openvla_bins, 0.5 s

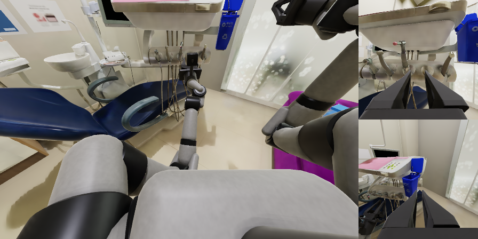R 306 -352 311, -25 -75 61, 97 -18 18, 11. L 43 -293 495, -8 -96 28, 100 -8 2, 31. Base. Camera 1017, 0 -70 -72

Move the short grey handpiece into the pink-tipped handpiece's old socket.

128 128 128 128 128 128 34 171 130 136 137 137 134 91 128 128 128
